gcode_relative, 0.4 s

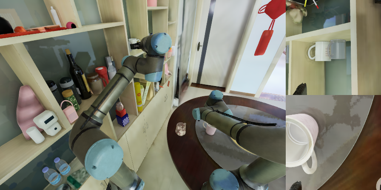R 482 -313 195, 24 6 -97, -44 90 -5, 88. L 431 159 828, 87 46 -17, -47 89 0, 87. Camera -338 -2 977, 82 19 -55, 17 -98 -9

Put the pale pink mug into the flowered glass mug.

T1 G91 G1 X0.9 Y-64.4 Z-34.3 A-2.4 B10.1 C-2.3 S87.6
T2 G91 G1 X0.0 Y0.0 Z0.0 A0.0 B0.0 C0.0 S87.6
